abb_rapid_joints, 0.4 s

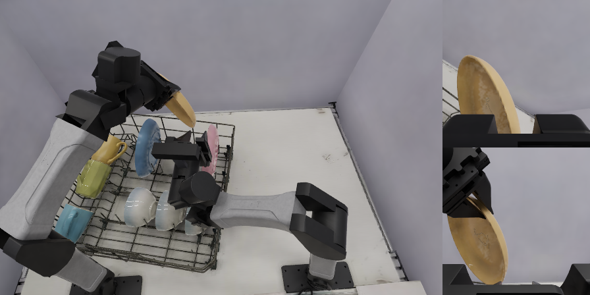R joints 69 105 70 71 75 -43, 310 17 308, 97 -16 16, -18 -98 12, 40. L joints -31 93 113 -45 -10 -60, 391 65 392, 86 -30 -42, 14 -65 75, 9. Camera -105 -21 844, 57 -3 -82, -6 -100 0
T_ROB_R: MoveAbsJ [68.5,104.7,70.3,71.3,75.2,-42.7], vmax, fine, tool0;
T_ROB_R: g_MoveTo 39.7;
T_ROB_L: MoveAbsJ [-30.8,93.0,113.1,-45.2,-10.2,-60.3], vmax, fine, tool0;
T_ROB_L: g_MoveTo 8.9;

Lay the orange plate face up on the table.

T_ROB_R: MoveAbsJ [68.9,107.1,71.7,74.6,73.8,-45.6], vmax, fine, tool0;
T_ROB_R: g_MoveTo 40.0;
T_ROB_L: MoveAbsJ [-32.3,95.3,117.3,-47.9,-14.0,-62.8], vmax, fine, tool0;
T_ROB_L: g_MoveTo 0.0;
